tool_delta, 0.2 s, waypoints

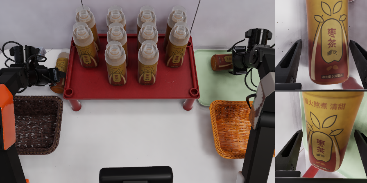R 379 816 561, -10 84 53, 10 54 -84, 78. L -302 811 486, 28 81 51, 95 -31 -4, 70. Camera 862, 1 89 46, 100 -1 0

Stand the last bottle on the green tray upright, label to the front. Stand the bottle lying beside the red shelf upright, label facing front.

R499500505499500500493 L498498511501499499499
